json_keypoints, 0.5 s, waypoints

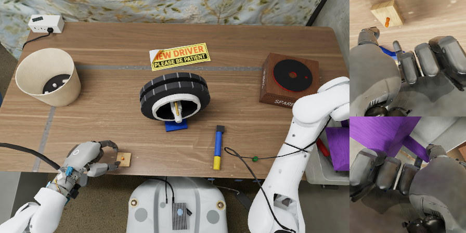R 473 -544 152, 2 -3 -100, 4 100 -3, 15, tips -32 -160 231, -31 -184 232, -9 -152 134, 12 -153 130, 32 -156 123. L 352 207 64, 11 -46 -88, 97 25 0, 33, tips -55 147 228, -54 192 229, -23 155 128, -2 156 126, 18 165 120. Camera 163 4 823, 41 0 -91, 0 -100 0
{"right": {"points": [470.7, -540.4, 272.4, 472.8, -561.8, 153.0, 474.1, -526.8, 151.9], "thumb": [-32.4, -159.6, 231.3], "index": [-31.0, -184.0, 231.8], "middle": [-9.5, -151.8, 134.0], "ring": [12.0, -153.2, 129.6], "little": [32.1, -156.1, 123.2]}, "left": {"points": [338.8, 262.2, 170.1, 378.1, 213.8, 64.2, 326.7, 200.6, 64.4], "thumb": [-54.5, 147.2, 227.8], "index": [-54.4, 191.7, 229.1], "middle": [-23.1, 155.5, 127.6], "ring": [-2.2, 156.3, 126.0], "little": [18.4, 164.5, 119.5]}}

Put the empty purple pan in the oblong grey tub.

{"right": {"points": [474.3, -546.5, 255.5, 472.3, -558.9, 135.8, 473.5, -539.0, 135.3], "index": [-30.9, -183.7, 231.7]}, "left": {"points": [339.0, 262.3, 170.2, 379.5, 214.1, 64.3, 325.7, 200.4, 64.6], "thumb": [-54.5, 147.3, 227.8], "index": [-54.3, 191.4, 229.1]}}
